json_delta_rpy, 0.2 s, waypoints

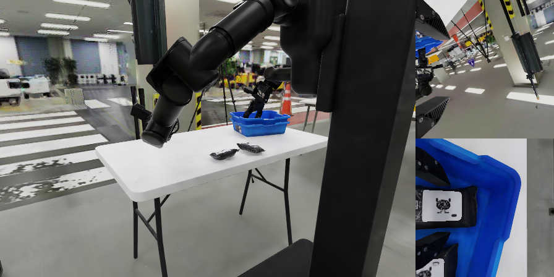R 596 -307 59, 39 1 -92, 1 -100 0, 86. L 442 289 257, 68 -67 30, -49 -11 86, 98. Camera -535 808 403, 79 -55 -27, -57 -82 0

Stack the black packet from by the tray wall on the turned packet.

{"right": {"position": {"x": -0.8, "y": 0.5, "z": 35.7}, "rotation": {"roll": 0.1, "pitch": 0.0, "yaw": 0.0}}, "left": {"position": {"x": 0.0, "y": 0.0, "z": -0.1}, "rotation": {"roll": 0.1, "pitch": 0.0, "yaw": 0.0}}}
